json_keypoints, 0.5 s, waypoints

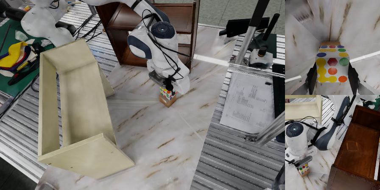R 655 -55 103, 0 0 -100, 94 -34 0, 55. Camera 857 -445 771, -38 40 -84, 88 45 -18
{"arm": {"points": [654.8, -55.2, 222.9, 619.4, -42.2, 103.0, 690.1, -67.7, 102.9]}}

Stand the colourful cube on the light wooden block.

{"arm": {"points": [649.7, -57.0, 226.7, 634.2, -50.2, 106.6, 666.4, -62.4, 106.7]}}
